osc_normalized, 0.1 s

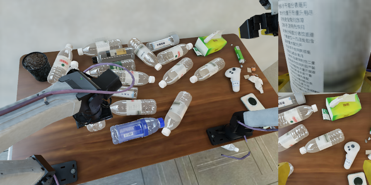R 274 -406 302, 47 1 -88, 0 -100 -1, 94. L 148 177 89, 8 1 -100, 14 -99 0, 61. Camera -59 136 671, 42 -21 -88, -24 -96 12

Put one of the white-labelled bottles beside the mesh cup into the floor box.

[0.000, 0.000, 0.000, 0.000, 0.000, 0.000, -1.00, 0.000, 0.000, 0.000, 0.000, 0.000, 0.000, 0.55]
